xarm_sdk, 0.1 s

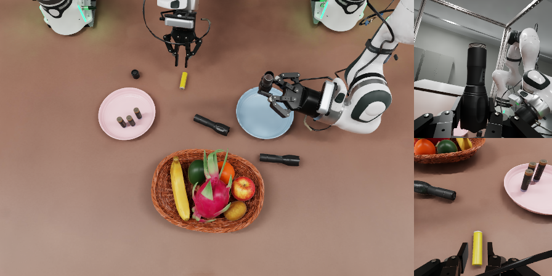R 240 -72 81, 69 -11 -72, -16 -99 0, 30. L 421 181 244, -22 -93 30, -94 29 19, 38. Camera 856 33 1050, -33 -2 -94, 0 100 -2
right.set_servo_cartesian([240.1, -71.9, 80.8, 179.7, -44.0, -8.9])
right.set_gripper_position(290)
left.set_servo_cartesian([420.9, 181.4, 244.2, 33.1, -69.2, 41.7])
left.set_gripper_position(361)

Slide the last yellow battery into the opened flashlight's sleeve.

right.set_servo_cartesian([243.7, -66.7, 78.7, 179.9, -45.0, -9.5])
right.set_gripper_position(294)
left.set_servo_cartesian([420.7, 181.2, 244.2, 33.1, -69.3, 41.6])
left.set_gripper_position(0)
